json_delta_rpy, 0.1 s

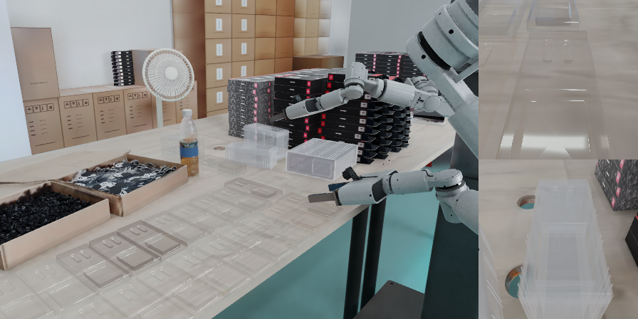R 688 -106 166, 92 -7 -39, -8 -100 0, 94. L 321 204 58, 93 0 -37, 0 -100 0, 94. Camera -178 1105 478, 63 -71 -31, -75 -67 0

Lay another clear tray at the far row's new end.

{"left": {"position": {"x": 4.4, "y": 0.0, "z": 4.8}, "rotation": {"roll": 0.1, "pitch": -0.8, "yaw": 0.0}}}
